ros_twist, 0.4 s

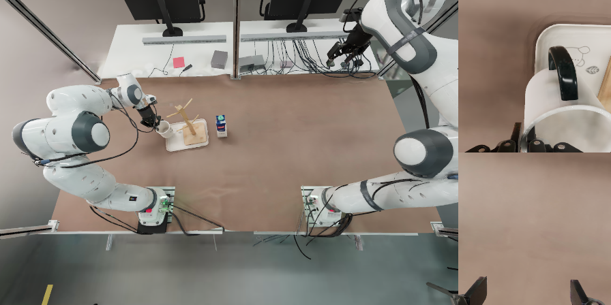R 580 -457 493, 5 5 -100, 17 -98 -4, 85. L 443 529 130, -40 -11 -91, 23 -97 2, 7. Camera -41 32 1055, 32 2 -95, 0 -100 -2

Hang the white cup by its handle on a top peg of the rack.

right_twist: {linear: {x: 0.000, y: 0.000, z: 0.000}, angular: {x: 0.00, y: 0.00, z: 0.00}}
right_gripper: {position: 0.085}
left_twist: {linear: {x: -0.001, y: 0.000, z: -0.002}, angular: {x: 0.01, y: 0.02, z: -0.01}}
left_gripper: {position: 0.000}
